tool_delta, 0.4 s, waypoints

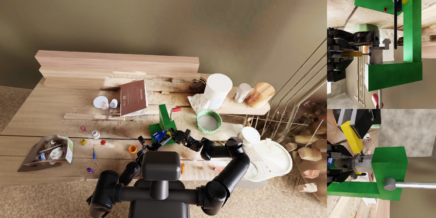R 51 1120 563, -86 4 51, 51 0 86, 20. L 52 1078 496, 74 0 68, 0 -100 -1, 12. Camera 1276, 2 83 56, 100 -2 0

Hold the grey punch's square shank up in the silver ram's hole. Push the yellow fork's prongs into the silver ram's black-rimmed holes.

R501499501500499500514 L500500500500500500488
